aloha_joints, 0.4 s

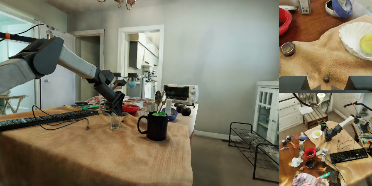R joints 26 149 131 -29 26 19, 587 221 48, 74 -12 -66, -9 -99 8, 21. Camera 177 -388 235, 67 74 -9, 74 -67 5
[0.459, 2.607, 2.280, -0.506, 0.456, 0.332, 0.29]

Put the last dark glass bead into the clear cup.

[0.450, 2.654, 2.335, -0.511, 0.457, 0.332, 0.29]
